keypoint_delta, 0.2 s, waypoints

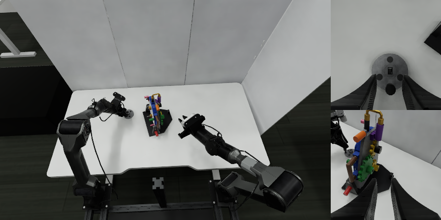R 65 738 439, -53 36 77, 79 -13 60, 17. L -274 906 604, 28 86 43, 83 0 -55, 33. Camera 970, -2 83 56, 100 2 0

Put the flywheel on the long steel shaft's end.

R500497499502491506495492500 L502502500504501493497501499
